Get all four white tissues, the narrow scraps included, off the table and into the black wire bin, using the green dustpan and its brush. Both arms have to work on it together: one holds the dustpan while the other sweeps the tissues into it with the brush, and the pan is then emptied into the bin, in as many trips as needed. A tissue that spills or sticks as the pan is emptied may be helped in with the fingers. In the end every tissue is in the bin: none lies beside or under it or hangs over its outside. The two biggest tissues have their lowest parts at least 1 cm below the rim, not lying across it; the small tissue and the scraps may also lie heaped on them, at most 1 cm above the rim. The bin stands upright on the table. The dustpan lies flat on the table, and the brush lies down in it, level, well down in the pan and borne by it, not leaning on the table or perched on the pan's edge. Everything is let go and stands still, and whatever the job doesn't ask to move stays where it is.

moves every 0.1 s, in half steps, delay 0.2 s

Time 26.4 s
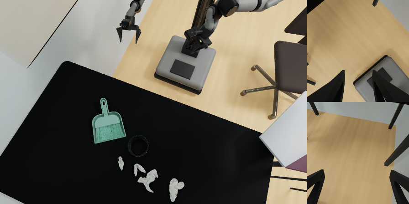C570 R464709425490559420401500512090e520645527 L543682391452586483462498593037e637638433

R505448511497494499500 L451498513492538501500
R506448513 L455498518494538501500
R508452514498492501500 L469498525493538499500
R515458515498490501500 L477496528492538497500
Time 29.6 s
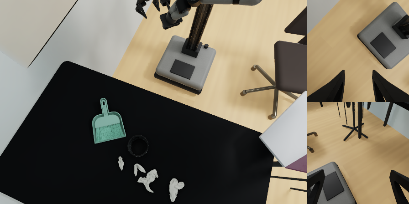C570 R501693459552547428418501442090e550642541 L520686433484592535592501540037e610606406

hold
hold
hold
hold
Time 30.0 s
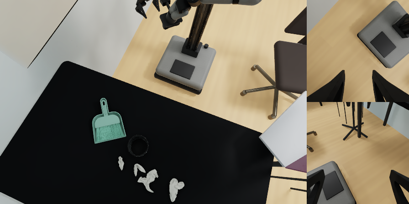C570 R501693460551547428418501442090e550642540 L520686433484593534592501539037e610605406

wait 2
B505500498
B510500498
B515501498
B518501497
B519501497
B519501498
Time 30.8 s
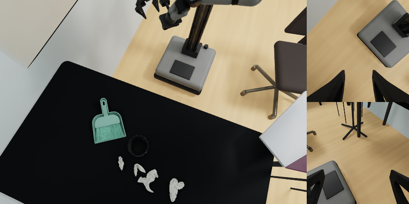C570 R500693458551548428418501443090e550642538 L519687431485593534592501539037e608605404

B519501498
B519501498
B519501498
B519501498
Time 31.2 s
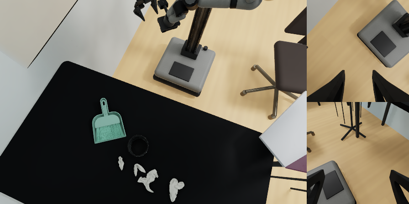C570 R498693454550548428418501443090e548642534 L517687427485593534592501538037e606605399

B519501497
B519501497
B519501497
B519501498
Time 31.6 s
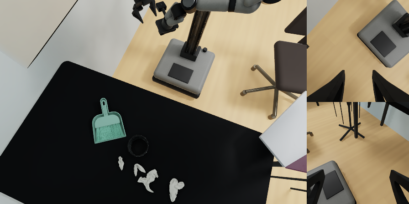C570 R496693450550548428417501444090e546642530 L514687422485593534593501538037e604605394

B519501498
B519501498
B519501498
B519502498
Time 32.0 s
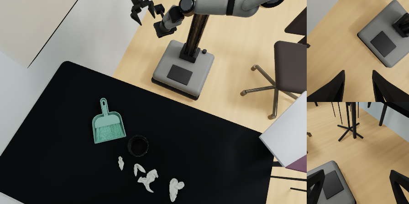C570 R494693446549548427417501444090e544642525 L512687418485593534593501537037e601605390

B519502498
B519502497
B519501497
B519501497
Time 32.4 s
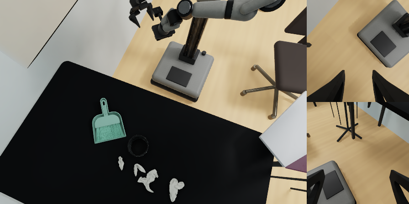C570 R492693442549548427417501444090e543642521 L510687414485593534593501537037e599605385

B519501498
B519501498
B519501498
B519501498
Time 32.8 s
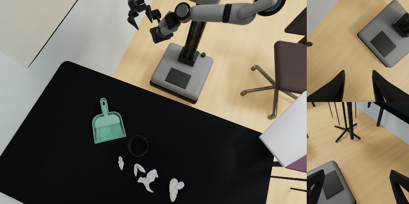C570 R490693438549548427417501445090e541642517 L508687410485593534593501536037e597605381

B519501498
B519501497
B519501497
B519501498
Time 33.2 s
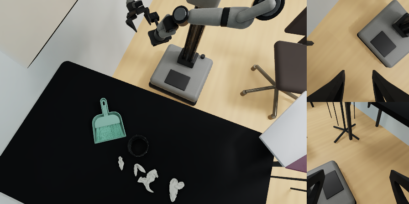C570 R487693433548548427416501445090e539642512 L506687406486593534593501536037e594605376

B519501498
B519501498
B519501497
B519501497
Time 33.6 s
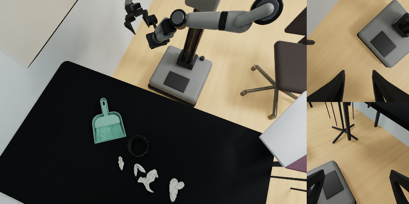C570 R485693429548548426416501446090e538642508 L503687402486593534594501535037e592605371

B519501498
B519500498
B519500498
B519500498
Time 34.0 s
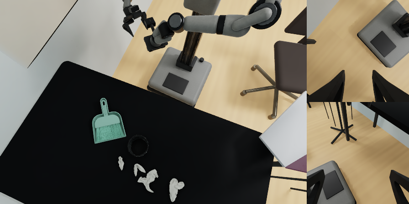C570 R483693425548548426416501446090e536642504 L501687398486593534594501535037e589605367

B519500498
B519500498
B518500497
B519500497
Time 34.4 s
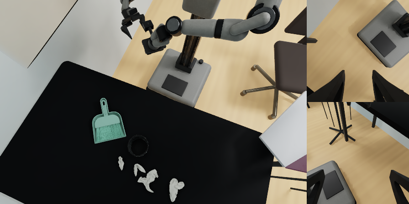C570 R481693421547548426416501446090e534642500 L499687393486593535594501534037e587605362

B519500498
B519500498
B519500498
B519500497
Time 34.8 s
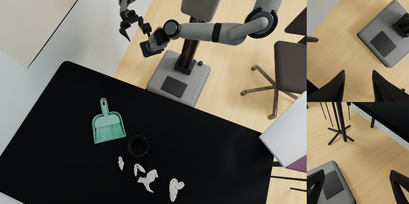C570 R479693417547548426415501447090e533642495 L497687389486593535594501534037e585605358

B519500497
B519500498
B519500498
B519499498
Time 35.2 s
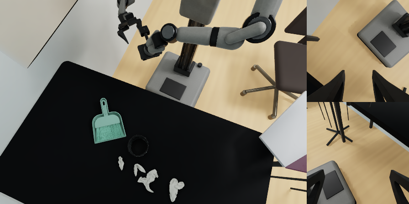C570 R477693413547548425415501447090e531642491 L494687385486593535594501533037e582605353

B519499498
B519499498
B519500497
B519500497
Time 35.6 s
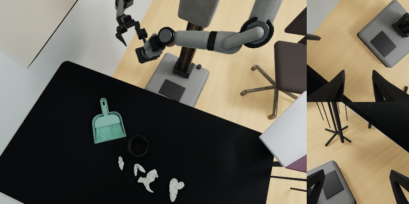C570 R474693409546548425415501448090e529642487 L492687381487593535594501533037e580605349

B519500497
B519500498
B519500498
B519500498
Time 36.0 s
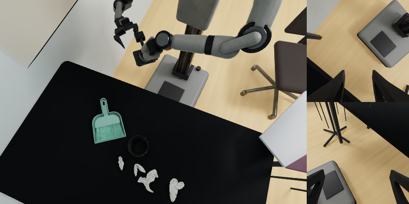C570 R472693406546548425414501448090e527642483 L489687377487593535595501532037e577605344

B519500498
B519500498
B519499498
B519499497
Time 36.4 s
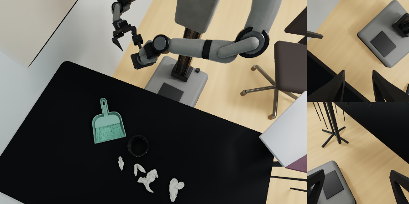C570 R470693402545548425414501449090e525642478 L487687373487593535595501532037e574605340

B519499497
B519500498
B519500498
B519500497
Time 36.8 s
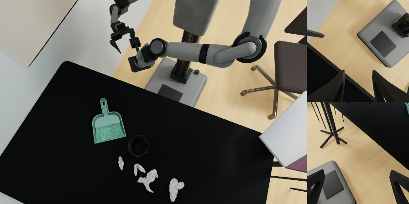C570 R467693398545548424414501449090e523642474 L484687369487593535595501532037e572605336

B519500497
B519500498
B519500498
B519500498
